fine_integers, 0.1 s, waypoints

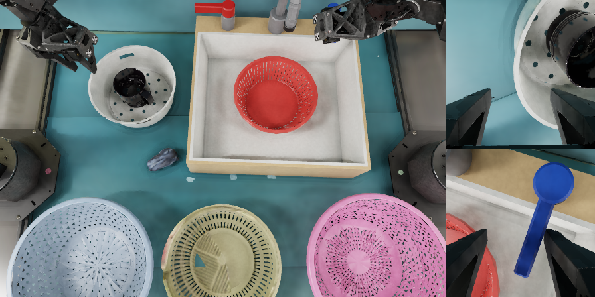R 275 -214 148, 40 28 -87, 28 -94 -17, 45. L 221 303 105, -7 -24 -97, -24 -94 25, 47. Camera -129 3 677, 28 0 -96, 0 -100 0
27511,-21398,14803,-28097,-3537,-6558,4503,22138,30272,10515,28721,-3697,-623,4704

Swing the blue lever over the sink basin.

28054,-22167,14304,-27935,-991,-5674,4466,22113,30287,10560,28677,-3684,-545,4616
